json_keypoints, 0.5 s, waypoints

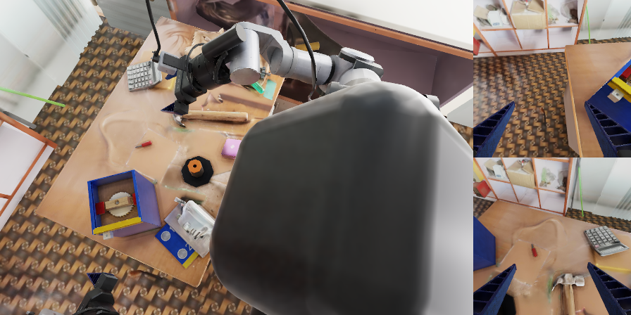R 442 -323 228, 79 21 -58, 26 -97 0, 103. L 443 222 226, 80 -12 -58, -14 -99 0, 103. Camera 131 17 889, 9 -31 -95, -96 -29 0
{"right": {"points": [347.5, -348.4, 297.3, 426.0, -263.5, 227.9, 457.9, -382.7, 227.7]}, "left": {"points": [346.1, 236.0, 295.6, 433.7, 161.2, 225.3, 451.6, 283.3, 225.9]}}

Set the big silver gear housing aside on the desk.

{"right": {"points": [320.4, -290.1, 294.6, 401.6, -217.0, 215.5, 415.2, -339.6, 212.3]}}
